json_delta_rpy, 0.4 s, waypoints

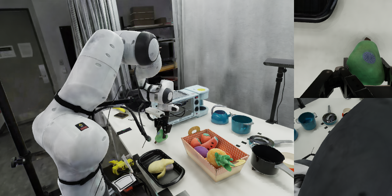R 461 341 53, -27 -3 -96, -13 99 0, 52. Camera 34 -410 614, 41 85 -33, 87 -47 -13

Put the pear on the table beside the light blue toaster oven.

{"arm": {"position": {"x": 1.3, "y": 1.9, "z": -1.4}, "rotation": {"roll": -0.2, "pitch": 0.3, "yaw": -0.3}, "grip": 0.14}}
